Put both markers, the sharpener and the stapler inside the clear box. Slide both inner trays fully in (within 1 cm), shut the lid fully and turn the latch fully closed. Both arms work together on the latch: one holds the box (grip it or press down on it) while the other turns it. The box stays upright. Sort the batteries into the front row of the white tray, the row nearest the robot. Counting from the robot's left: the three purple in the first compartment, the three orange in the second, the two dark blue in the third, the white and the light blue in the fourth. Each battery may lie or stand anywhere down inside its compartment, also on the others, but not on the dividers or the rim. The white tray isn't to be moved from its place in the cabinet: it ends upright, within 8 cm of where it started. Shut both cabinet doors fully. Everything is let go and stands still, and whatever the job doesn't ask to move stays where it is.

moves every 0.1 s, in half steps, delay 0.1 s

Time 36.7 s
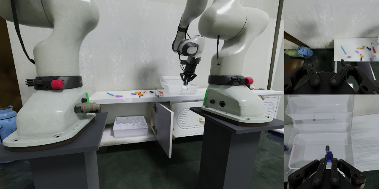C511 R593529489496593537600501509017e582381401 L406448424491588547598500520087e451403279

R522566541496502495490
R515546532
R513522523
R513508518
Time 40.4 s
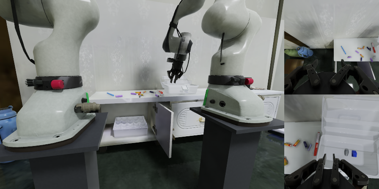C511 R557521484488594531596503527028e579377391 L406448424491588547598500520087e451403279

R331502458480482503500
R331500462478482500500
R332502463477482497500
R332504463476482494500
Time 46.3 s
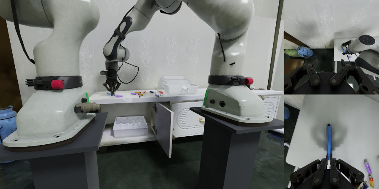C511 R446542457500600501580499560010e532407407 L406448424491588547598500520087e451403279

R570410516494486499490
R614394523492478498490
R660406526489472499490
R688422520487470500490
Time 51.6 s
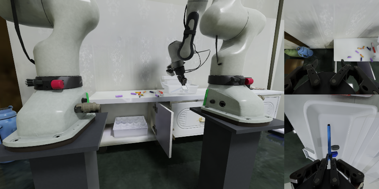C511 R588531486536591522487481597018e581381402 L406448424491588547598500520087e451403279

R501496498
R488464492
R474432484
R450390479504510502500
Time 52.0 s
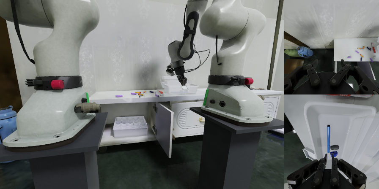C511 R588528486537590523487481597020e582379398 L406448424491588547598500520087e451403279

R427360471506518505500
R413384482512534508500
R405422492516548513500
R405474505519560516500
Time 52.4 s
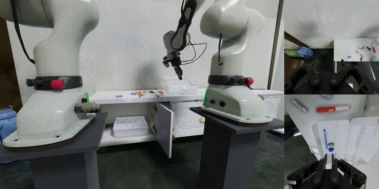C511 R577510485538589524502473596020e582376387 L406448424491588547598500520087e451403279

R408508522518568518500
R405522536515570519500
R402528546512572520500
R398532553510572519500
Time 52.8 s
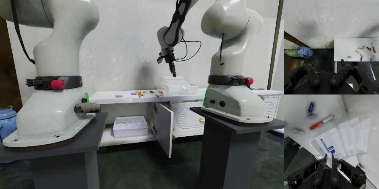C511 R565508487537590522538463585020e580376387 L406448424491588547598500520087e451403279

R395536556508572520500
R394544558508572520500
R395550559507572522500
R401562561505572521500
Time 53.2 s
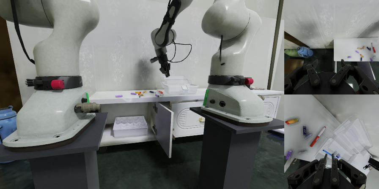C511 R552509493534593517569463562020e575379396 L406448424491588547598500520087e451403279

R407570562504572522500
R418576559501568521500
R428580557500562518500
R439584549498552517500
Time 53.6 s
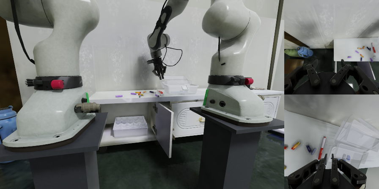C511 R542516501528595510590470532020e569384406 L406448424491588547598500520087e451403279

R446586544497546514500
R458584534496532512500
R465580529498522508500
R473562522497512505500
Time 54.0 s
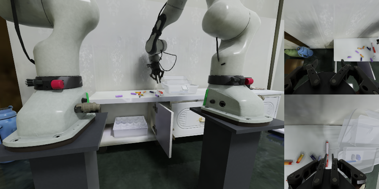C511 R538525504525597505596475515020e565390413 L406448424491588547598500520087e451403279

R477546518497508505500
R480532517497504505500
R481524515497504505500
R484522514
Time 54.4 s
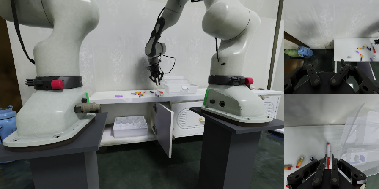C511 R537528505525597504596475513020e564392416 L406448424491588547598500520087e451403279

R485524512
R487522511
R488518510
R492512507
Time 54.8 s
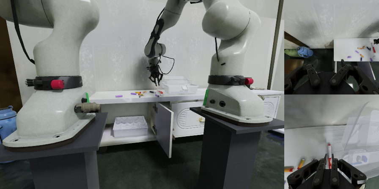C511 R536531506523597502597477511020e563394417 L406448424491588547598500520087e451403279

R495504502
hold
R501494498
R504492497
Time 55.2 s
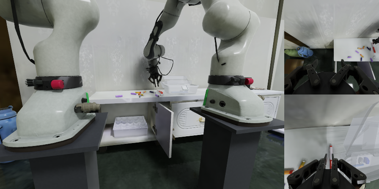C511 R535532507523597502597477512020e562395418 L406448424491588547598500520087e451403279

R505494496
R503494495
R503494495
R501494494
R501494494
R501494494
R501494494500500500513
R501494494500500500513
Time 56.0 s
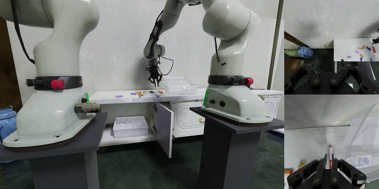C511 R535531507523597502597477512020e562395418 L406448424491588547598500520087e451403279

R510512494500500500513
R517532493
R518542496
R518550500
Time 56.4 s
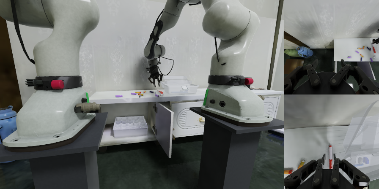C511 R536533506523597502597477512033e562395418 L406448424491588547598500520087e451403279

R512548506
R511550510
R507546513
R506544514
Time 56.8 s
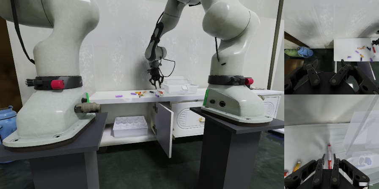C511 R537537505523597502597477512033e562396419 L406448424491588547598500520087e451403279

R504536513
R504528513
R503524515
R503522515
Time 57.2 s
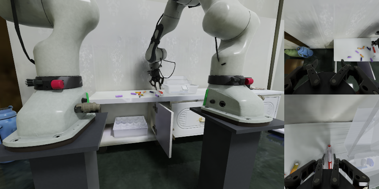C511 R538539505523597502597477512033e561397420 L406448424491588547598500520087e451403279

R503522515
R502522514
R502520514
R503514513
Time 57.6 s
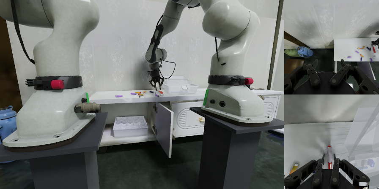C511 R538540505522597502597478512033e561397421 L406448424491588547598500520087e451403279

R503508513
R501500512
R499496506
R499496502
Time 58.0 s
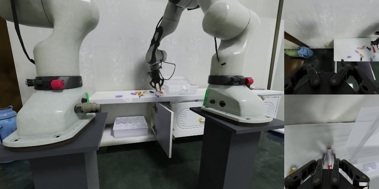C511 R538542507522597502597477512033e561399422 L406448424491588547598500520087e451403279

R499496497
R500498496
R500498496
R500498496
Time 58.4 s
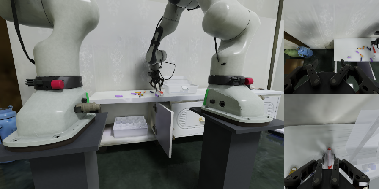C511 R538542507523597503597477513033e561399422 L406448424491588547598500520087e451403279

R500498496
R500498496
R502498496
R502498496
R502498496
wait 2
R501496498500502500467
R501496498500502500467
R501496498500502500467
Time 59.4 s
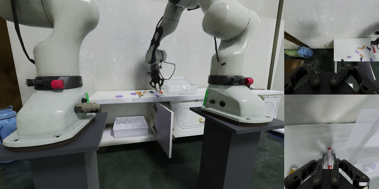C511 R538542507523597502597477512017e561399422 L406448424491588547598500520087e451403279

R500496500500500500483
R492464498500498500485
R485430494501496503485
R479388485498480512485
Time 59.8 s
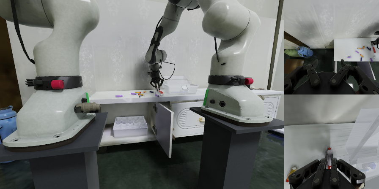C511 R537540507523597502597477512015e562397420 L406448424491588547598500520087e451403279

R479358471496464521490
R493366456494450529490
R511388440492442534490
R531420431494440533490
